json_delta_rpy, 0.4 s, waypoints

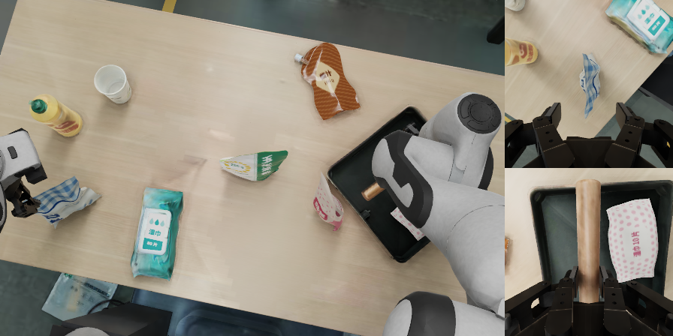R 562 -337 166, -1 -1 -100, -67 -74 1, 24. L 318 414 273, 0 0 -100, -78 -63 0, 66. Camera 258 -43 1300, 18 4 -98, 22 -98 0

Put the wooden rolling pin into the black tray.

{"right": {"position": {"x": 11.9, "y": -7.6, "z": -70.0}, "rotation": {"roll": 0.6, "pitch": -0.6, "yaw": 2.5}, "grip": 0.00}, "left": {"position": {"x": 0.4, "y": 0.5, "z": 0.0}, "rotation": {"roll": 0.1, "pitch": 0.1, "yaw": 0.3}}}
